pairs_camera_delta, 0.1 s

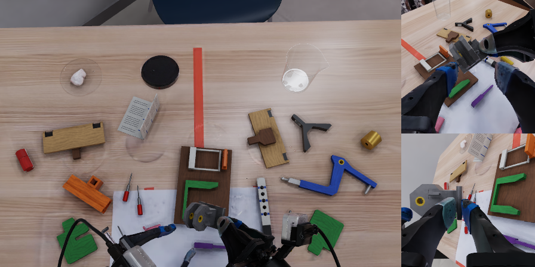R 37 141 665, -62 -60 50, 56 11 82, 6. L -28 160 618, 74 -50 45, 65 71 -28, 39. Camera 814, 0 -33 -94

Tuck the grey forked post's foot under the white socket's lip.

R: position x=-14 y=-5 z=+4 rotation rx=-1.3 ry=-2.5 rz=+5.9 grip=-6 | L: position x=-3 y=+5 z=-2 rotation rx=-2.7 ry=+2.1 rz=-5.3 grip=-1
